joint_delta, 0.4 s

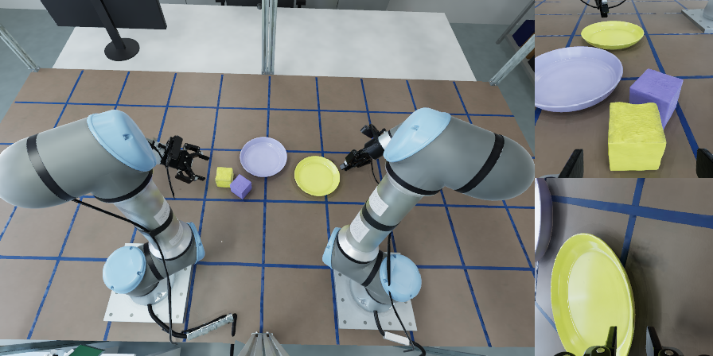R joints 61 -74 119 -105 -60 -52, 446 -318 52, -17 65 -74, 19 -72 -67, 28. L joints -60 -99 -133 -77 44 138, 396 228 88, -4 -85 -53, -100 5 0, 88. Camera -113 1 996, 47 -1 -88, 2 -100 2

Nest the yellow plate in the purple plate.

R518525523447511517492
